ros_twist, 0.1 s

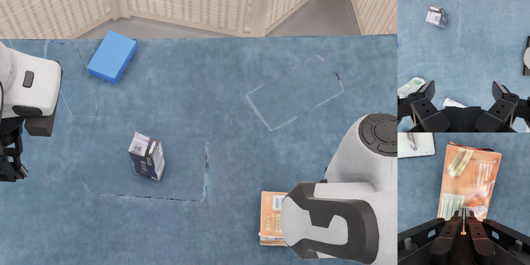R 310 -242 77, -2 -2 -100, -99 -14 2, 2. L 331 249 303, 0 0 -100, -100 2 0, 85. Camera 26 -11 1013, 42 1 -91, 3 -100 0

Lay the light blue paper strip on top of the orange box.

right_twist: {linear: {x: 0.002, y: 0.001, z: 0.005}, angular: {x: 0.00, y: 0.03, z: -0.04}}
right_gripper: {position: 0.000}
left_twist: {linear: {x: 0.000, y: 0.000, z: 0.000}, angular: {x: 0.00, y: 0.00, z: 0.00}}
left_gripper: {position: 0.085}
